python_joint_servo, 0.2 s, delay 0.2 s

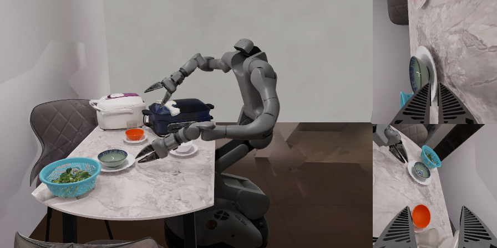R joints -101 -76 38 -160 41 -62 7, 496 -196 261, 82 25 -51, 57 -43 70, 119. L joints 57 49 28 -102 41 -2 -31, 666 146 51, 74 -42 -53, -46 26 -85, 17. Camera 964 1688 810, -32 -88 -34, -94 34 0
right.servo_j([-1.757, -1.323, 0.667, -2.792, 0.715, -1.085, 0.117])
right.gripper.move(0.119)
left.servo_j([0.991, 0.847, 0.494, -1.780, 0.722, -0.041, -0.547])
left.gripper.move(0.017)

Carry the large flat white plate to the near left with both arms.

right.servo_j([-1.585, -1.288, 0.447, -2.664, 0.635, -0.948, 0.105])
